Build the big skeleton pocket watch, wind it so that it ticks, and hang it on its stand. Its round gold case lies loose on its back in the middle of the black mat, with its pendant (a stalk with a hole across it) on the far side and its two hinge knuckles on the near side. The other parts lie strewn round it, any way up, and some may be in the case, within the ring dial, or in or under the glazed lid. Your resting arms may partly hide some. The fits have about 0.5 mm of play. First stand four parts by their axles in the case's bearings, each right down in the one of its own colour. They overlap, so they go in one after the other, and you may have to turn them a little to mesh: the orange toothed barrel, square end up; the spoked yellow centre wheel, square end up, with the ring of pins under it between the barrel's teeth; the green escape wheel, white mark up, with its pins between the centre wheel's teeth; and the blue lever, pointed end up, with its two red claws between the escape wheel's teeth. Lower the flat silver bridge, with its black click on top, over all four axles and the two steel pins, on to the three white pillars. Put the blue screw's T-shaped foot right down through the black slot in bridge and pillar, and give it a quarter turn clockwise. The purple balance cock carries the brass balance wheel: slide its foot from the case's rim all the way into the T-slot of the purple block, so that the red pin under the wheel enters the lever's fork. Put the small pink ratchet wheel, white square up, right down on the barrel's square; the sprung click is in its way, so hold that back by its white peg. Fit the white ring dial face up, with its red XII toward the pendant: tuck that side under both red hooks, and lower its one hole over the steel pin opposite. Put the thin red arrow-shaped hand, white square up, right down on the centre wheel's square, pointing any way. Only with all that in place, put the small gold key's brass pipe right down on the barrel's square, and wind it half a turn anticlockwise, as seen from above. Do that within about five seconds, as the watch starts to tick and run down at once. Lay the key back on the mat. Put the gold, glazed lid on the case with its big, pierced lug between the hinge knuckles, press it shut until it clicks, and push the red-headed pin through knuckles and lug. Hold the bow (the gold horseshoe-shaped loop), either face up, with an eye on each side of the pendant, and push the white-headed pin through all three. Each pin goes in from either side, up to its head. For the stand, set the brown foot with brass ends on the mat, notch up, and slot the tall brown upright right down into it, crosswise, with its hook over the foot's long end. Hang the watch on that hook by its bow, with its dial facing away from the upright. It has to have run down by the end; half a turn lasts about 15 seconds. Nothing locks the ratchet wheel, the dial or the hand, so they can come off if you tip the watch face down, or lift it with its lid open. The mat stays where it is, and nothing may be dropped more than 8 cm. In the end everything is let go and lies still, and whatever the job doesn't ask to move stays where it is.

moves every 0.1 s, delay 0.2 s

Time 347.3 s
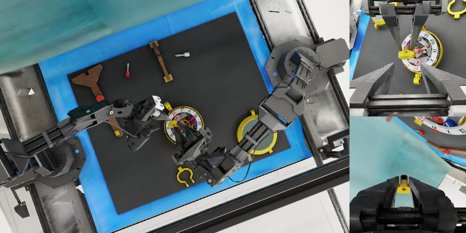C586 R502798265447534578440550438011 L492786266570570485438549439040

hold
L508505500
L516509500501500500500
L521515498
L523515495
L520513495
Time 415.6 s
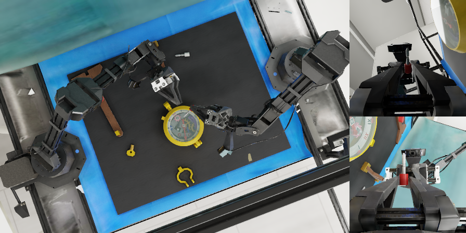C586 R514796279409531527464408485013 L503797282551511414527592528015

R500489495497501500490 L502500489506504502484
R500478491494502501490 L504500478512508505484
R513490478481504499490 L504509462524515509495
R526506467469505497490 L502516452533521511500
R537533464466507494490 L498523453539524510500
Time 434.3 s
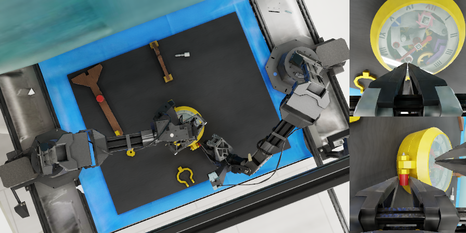C586 R523829250427560534468427560013 L510820257503600500569498572000

R494500496 L494513503501502503500
R493500496 L495513503501502503500
R494500496 L494513503501502503500
R494500496 L494513503501502503500
R494500496 L494513503501502503500
R494500496 L494513503501502503500
R494500496 L494513503501502503500
R494500496 L494513503501502503500
R494500496 L495513503500502503500
R494500497 L494513503500502503500
R494500496 L495513503501502503500
R493499494497499500490 L495513504501502503500
R491498493497499500490 L494513503501502503500
R493499494 L495513503501502503500
R494500496498499499490 L494513503501502503500
R494500496 L495513503501502503500
R494500496 L495513503500502503500
R494500496 L495513503501502503500
R494500496 L495512502501502503500
R494500496 L495512503501502502500
R494500496 L495513503501502503500
R494500496 L495513503501502503500
R494500496 L494513503501502503500
R494500496 L495513503500502503500
R494500496 L494513503501502503500
R494500496 L495513502501502503500
R494500496 L494513503501502503500
R494500496 L494513503501502503500
R495501498 L495513503500502503500
R496502499 L494513503501502503500
R494501497 L495513502501502503500
R493499496 L494513503501502503500
R493499496 L494513503501502503500
R493499496 L495513503500502503500
R494500496 L494513503501502503500
R493499496 L495513503501502503500
R494500496 L494513503501502503500
R494500496 L494513503501502503500
R494500496 L494513503501502503500
R494500496 L494513503501502503500
R494500496 L494513503500502503500
R494500496 L495512503501502503500
R494500496 L494513503501502503500
R494500496 L495513503501502503500
R494500496 L494513503501502503500
R494500495 L494513503501502503500
R493499496 L495513503500502503500
R493499495497499500490 L495513503500502503500
R494499495497498500490 L495513503501502503500
R494500496 L495512504501502502500
R494499495 L495512503500502503500
R493499496 L495513503501502503500
R493499496 L495513503501502503500
R494499495 L495513503500502503500
R493499496 L495513503501502503500
R494500495 L495512503501502503500
R494499496 L495512503501502503500
R493499496 L495512503
R494500496 L495512503
R494500496 L495513503500501503500
R494500496 L495513503501502503500
R494499496 L495512503
R494500496 L495512503
R494500496 L495513503501502503500
R494500496498498500514 L495502503501501501500
R494500495498498500509 L495492503501502500500
R501494492498499500505 L492482503501504499500
R510484489 L490471504502505497500
R512471486500499499506 L481456507506518491500
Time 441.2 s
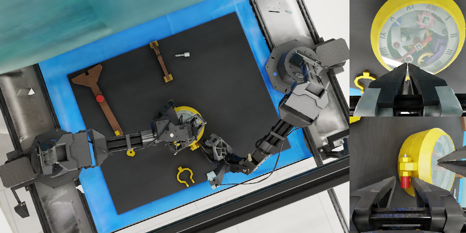C586 R522830250428561534467428560022 L509819257502600500570499571000

R510457482501497498507 L471448510510530487500
R494451497507496490500 L463446512514537485500
R480453516513496482500 L457450512516539484500
R469461533514495476500 L453459511519540485500
R463466542513495474500 L450465510521540486500
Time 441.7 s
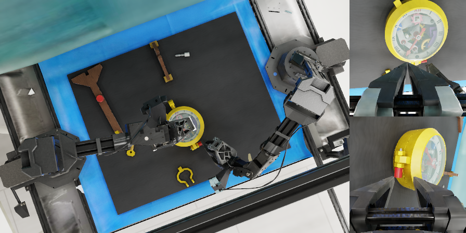C586 R524820251436565540452425545027 L497799258522597508591477534000

R464471544509492473500 L449475507524540488500
R465473544506489472500 L448481505526539489500
R466475544501486473500 L448490503528537490500
R465476546499484474500 L447496502529536490500
R466477549496482476500 L448504500532535492500
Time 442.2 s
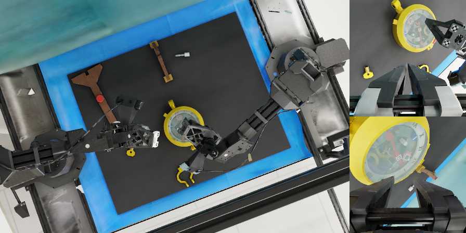C586 R509815274464579549416450519027 L475785259549585519584459464000

R467478551494480478500 L450510500533532493500
R468480555492478481500 L453517498535530494500
R468481557490477483500 L455522498535528495500
R470487559489476487500 L465521498527520497500
R471492560488475490500 L474518499519512498500
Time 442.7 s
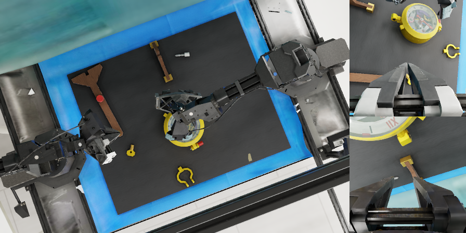C586 R496812300486591538401490488027 L452787257571565527547485413000

R481505553490479492500 L487509500510506499500
R489517544492483494500 L497503502505503500500
R494520525495489497500 L501502503
R496518510497493499500 L501503503
R495508499498496501500 L501503503
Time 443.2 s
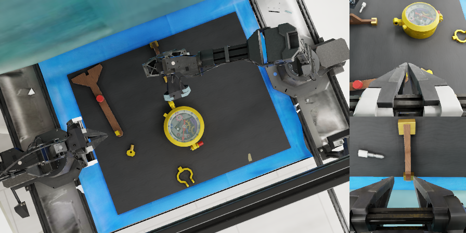C586 R489817325491596525408502461027 L446789256577557529537497407000

R493497496498497503500 L502503503
R494494495499498503500 L502504503
R495493496 L502504503
R496493496 L501504502
R496494496 L501503501
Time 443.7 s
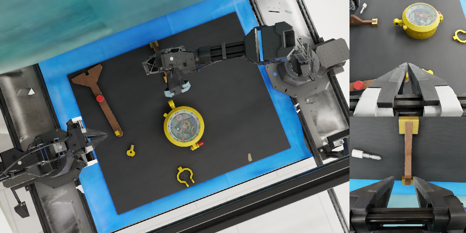C586 R488820325490597523409501459027 L446789256577557529537498407000

R496494496 L501502501
R496493496
R496493496
R497495497
R497495498
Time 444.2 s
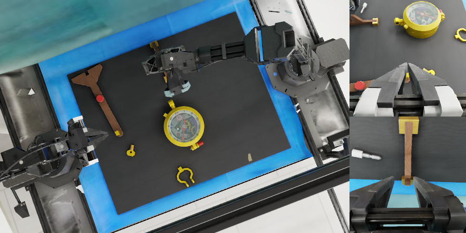C586 R488820325490597523409501459027 L446790257576558530537500407000

R497495498
R498494498
R498496499
R499496499
R499496499
R499497499
hold
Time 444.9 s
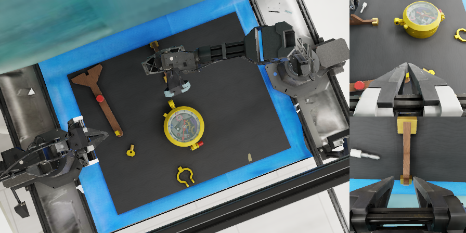C586 R487820325489597523409500458027 L446790257576558530537499407000

hold
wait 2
R498509502
R495518504500502500500
R498529507
R502538509500502497500
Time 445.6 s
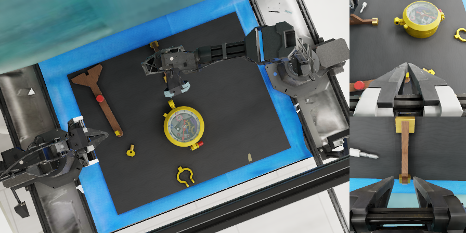C586 R486819325487597522410498457027 L446790257576558530537499407000

R504537509500502496500
R506534510501502495500
R505524509501502496500
R504517507500502497500
R504514506500502498500
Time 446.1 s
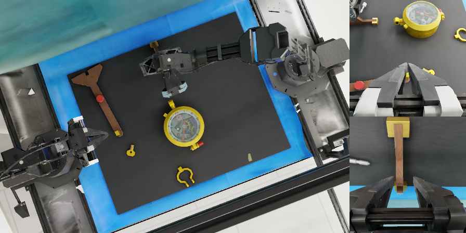C586 R484827325487597522410498457027 L446790257576558530537499407000

R504513506500502498500
R505513505500502497500
R505513505500502497500
R505513505500502497500
R505513505500502497500
R505511504
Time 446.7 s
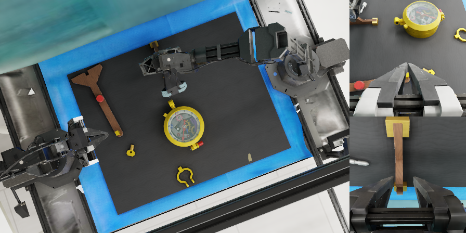C586 R484827326487597522410497457028 L446790257576558530537499407000

R504507503
R503505501
R502503501
R502502501
hold
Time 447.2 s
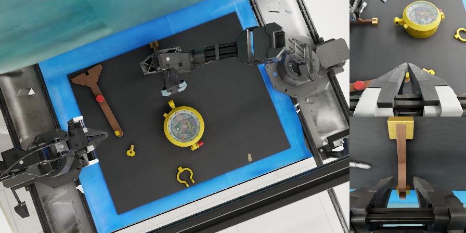C586 R485830327489597523409499459028 L446790257576558530537499407000

hold
hold
hold
R500500500500500500472
R500500500500500500472
R500500500500500500486
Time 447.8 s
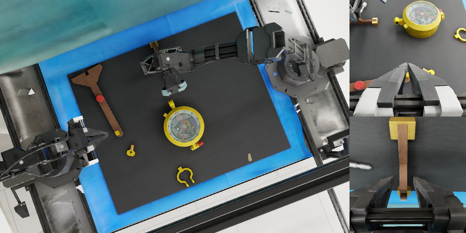C586 R485830327489597523409500459014 L446790257576558530537499407000

R500500499500500500489
R500500500500500500489
R500500500500500500489
R499494500
R500488500500500501490
R499484499500499502490
R498481499
R498481499500499503490
R497482499500499504490
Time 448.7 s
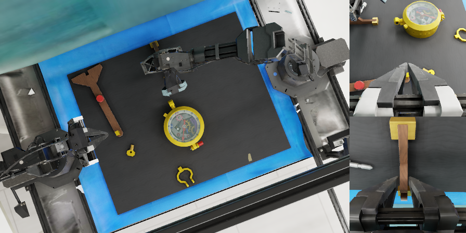C586 R486830327490597523409501459012 L446790257576558530537499407000

R495482499500499504490
R495483499500499504490
R495483500500499504490
R495483500500499504490
R496487499
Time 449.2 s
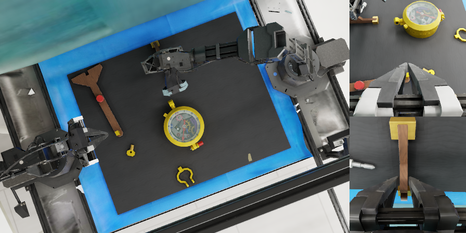C586 R486829327490597523409500459012 L446790257576558530537499407000

R498493499
R499497500
hold
hold
hold
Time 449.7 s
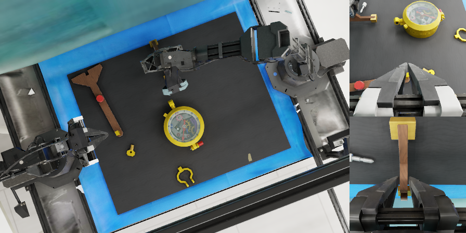C586 R485826327487597523409498459012 L446790257576558530537499407000

hold
R498487494500502501490
R495474490499504502490
R502467468496513503490
R509465447493521503490
R522475430492525501490
R531485423492527499490
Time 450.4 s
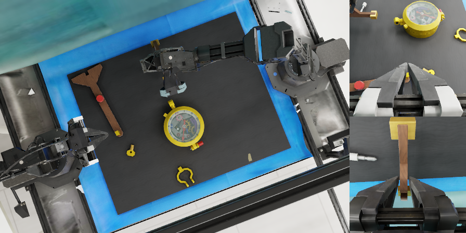C586 R487817321489597521404495474012 L446790257576558530537499407000

R538491425492529498490
R542496429493530496490
R545498433495531495490
R547499435496531495490
R552502437498531495490
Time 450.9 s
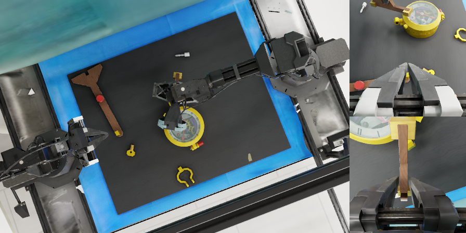C586 R504812289499599512402496522012 L446790257576558530537499407000

R556504439499531494490
R560507444501531493490
R563510448502531492490
R565514454505532492490
R568518458507532492490
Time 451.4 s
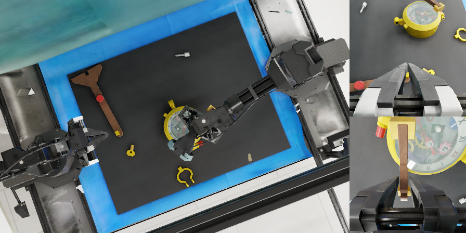C586 R528813263511599507426504567012 L446790257576558530537499407000

R562526467508528493490
R556532475508523494490
R537536487506515496490
R522538496504508497490
R510533501503504497490
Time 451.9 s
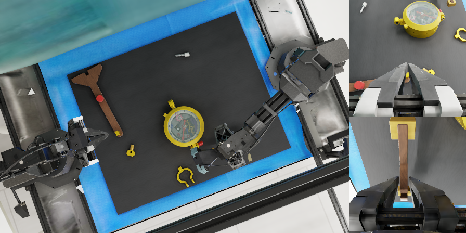C586 R552821250521597508457502590012 L446790257576558530537499407000

R506528502503502497490
R503519500503502498490
R502514500502501498490
R503512501502501498490
R503512501503501498490
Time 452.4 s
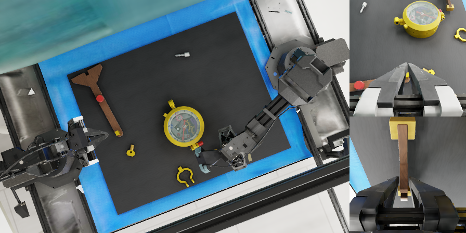C586 R554828248521597507462502592012 L446790257576558530537499407000

R503511501503501497490
R504511502503501497490
R503511502503501497490
R502508500
R501504500
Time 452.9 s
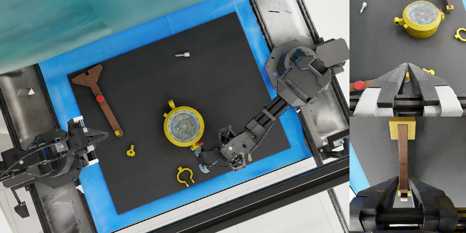C586 R555829248523597508462501593012 L446790257576558530537499407000

hold
hold
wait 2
R500501500500499500514 L494488502504501504540
R500501500500499500514 L489477504508503508540
R498491499498500502511 L487479511515509519531
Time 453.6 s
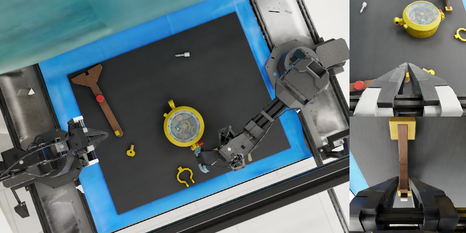C586 R555830249524597509463501593014 L445790257575560530536501407010

R495482497496500504500 L486490518520513528512
R495475504492494500500 L488503526521514534500
R495470512488488496500 L490510529520515536500
R498475522482481490500 L492515531518517537500
R501481531478476487500 L492517533517518538500
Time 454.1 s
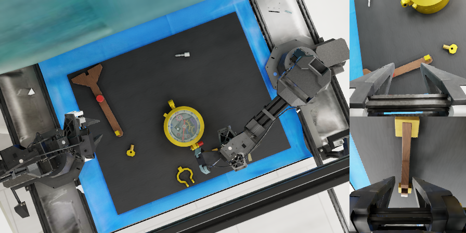C586 R554825249525597504455508589024 L440788264552578535508537407041

R503485531473474488500 L492519535514519537500
R505485528470475490500 L492521535512520538500
R505484524467476494500 L491524536510521537500
R505484522464478497500 L491527536508522537500
R503483519462480501500 L489534536505523537500
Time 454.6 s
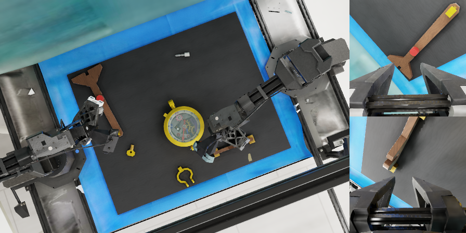C586 R554821260543589485429543556024 L437799277516590541458544421041

R503483518462482504500 L489538536503523537500
R501482517462484509500 L484544529499521531500
R500482516462486513500 L480547522497518526500
R498481516462489517500 L481538514497511516500
R497481517463491519500 L485528507498506508500
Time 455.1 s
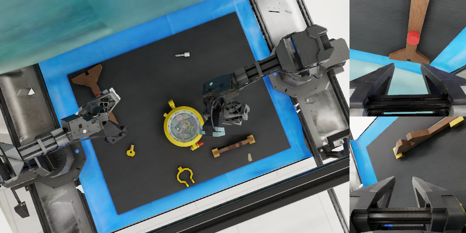C586 R553815268549574454416554498024 L432817290482588544417510446041

R495481518466494523500 L493511505499503503500
R495481520468496524500 L498500504501501500500
R496484519476498519500 L499496503
R498487517483500514500 L498496502
R499491510491500507500 L498495502
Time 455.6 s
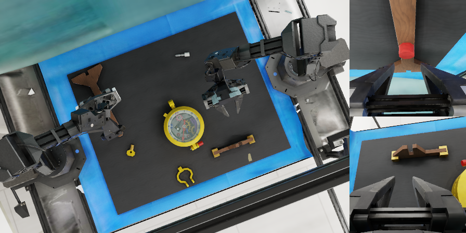C586 R549808277535555425407508463024 L429827293477587543411500454041

R499493504496501503500 L497495501
R501495500 L497495501
R502496499 L497496501
R502496499 L498496501
R501496499 L498497500
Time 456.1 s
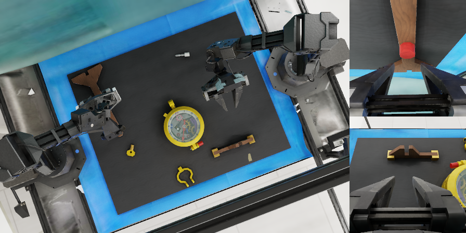C586 R548807280532552421407500463024 L429827293477587544411500454041

R502497500 L498498500
R502499500
R502500500
hold
hold
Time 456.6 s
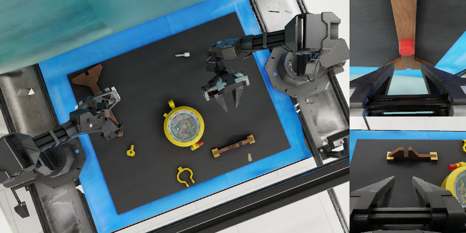C586 R548806279531552420407499463024 L429826294477587544412501453041

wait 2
L497509504500498500500
L495518508500496500500
L491525509499497501500
L490527508498499502500
L493522507
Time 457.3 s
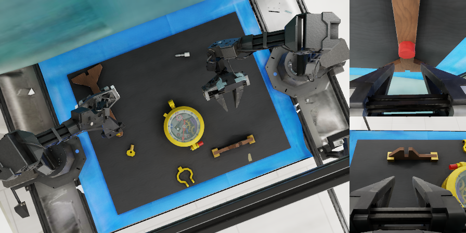C586 R548806279531552420407499463024 L427830296476587544414501450041

L495517506
L499509504
L502504504500500500500
L502501502
L503501502
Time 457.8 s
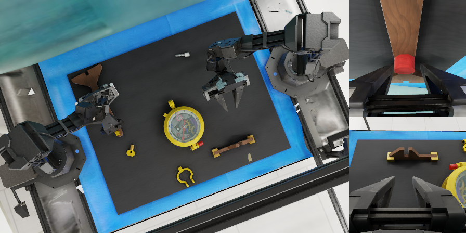C586 R548806279531552420407499463024 L425836298475587543414500450041

L502501502
L502501502
L502501501
L502501501
L502501501
L502500501
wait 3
L501500501500500499460
L501500501500500499460
